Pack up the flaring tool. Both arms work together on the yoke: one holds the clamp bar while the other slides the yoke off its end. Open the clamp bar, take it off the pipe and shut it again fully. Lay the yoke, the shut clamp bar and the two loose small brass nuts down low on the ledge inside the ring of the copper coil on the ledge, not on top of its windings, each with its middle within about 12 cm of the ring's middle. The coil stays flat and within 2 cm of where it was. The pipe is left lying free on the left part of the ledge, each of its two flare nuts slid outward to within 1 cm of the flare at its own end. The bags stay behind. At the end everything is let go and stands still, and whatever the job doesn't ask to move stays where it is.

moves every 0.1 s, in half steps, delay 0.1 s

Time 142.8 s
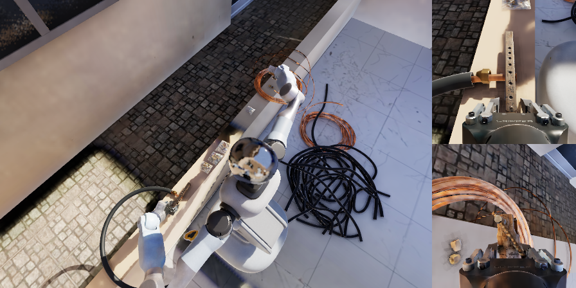C562 R622828579512570570542433561037e606738445 L444848326530583548584500446038e450744216

R513556500 L471442480504508507500
R523558499 L479458497505516512500
R523560502 L485474504503522516500
R520552499 L492482509503520513500
R520524499 L493482511504524515500
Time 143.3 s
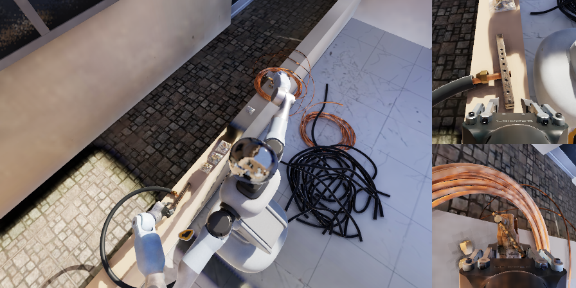C562 R622844579511571570542433562037e599747448 L440840323529584545575509435039e453744214

R518500500 L493482511504530517500
R513494500 L491478515504532517500
R510498500 L491478515502532519500
R513500497 L490478513504532520500
R513498497 L493476514505534519500
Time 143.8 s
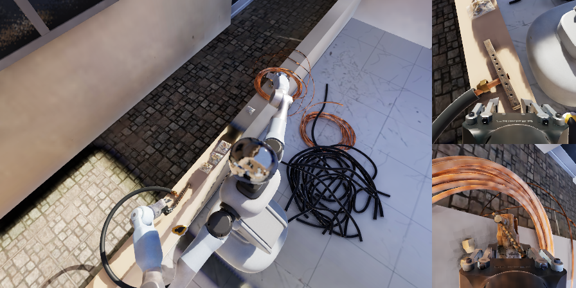C562 R623844580512571570541432561037e597750448 L438836325528588538551520417039e449744217

R509498498 L493478514505532519500
R506500498 L491480515502530519500
L495486509502520512500
L496488511503518510500
Re490498503 L495490509503522513500
